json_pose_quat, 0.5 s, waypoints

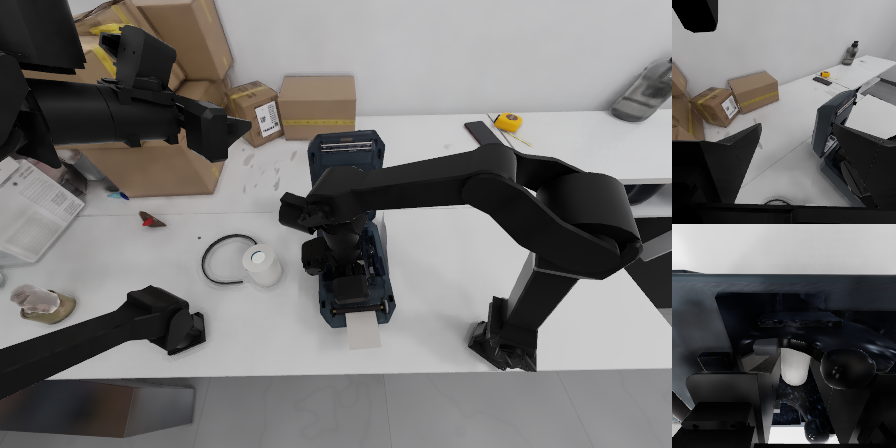R 138 -32 52, 2 -16 -99, 99 11 0, 27. L 251 175 339, 75 -51 -43, -55 -83 2, 86. Camera -86 -12 532, 58 3 -81, 4 -100 -1
{"right": {"position": [0.138, -0.032, 0.052], "rotation": [0.061, 0.663, 0.744, -0.052], "gripper": 0.027}, "left": {"position": [0.251, 0.175, 0.339], "rotation": [0.164, 0.812, -0.238, 0.507], "gripper": 0.086}}

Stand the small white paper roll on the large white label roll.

{"right": {"position": [0.137, -0.033, 0.097], "rotation": [0.065, 0.664, 0.743, -0.051], "gripper": 0.021}, "left": {"rotation": [0.165, 0.811, -0.242, 0.506]}}
